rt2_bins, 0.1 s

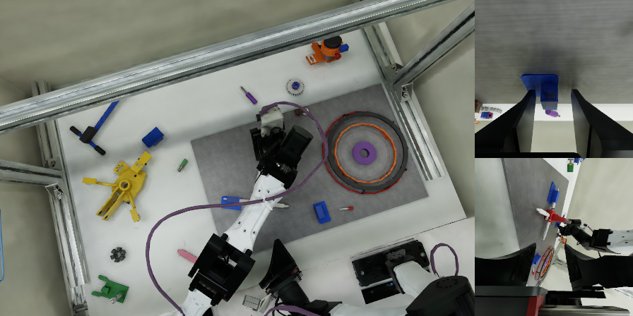R 132 -12 84, 88 27 -40, 37 16 91, 63. L 429 -75 28, 71 1 -71, -2 100 0, 43. Camera 233 70 956, 18 -5 -98, -28 -96 0

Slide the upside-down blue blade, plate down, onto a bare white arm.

0 128 128 128 128 128 128 67 124 128 131 128 128 128 129
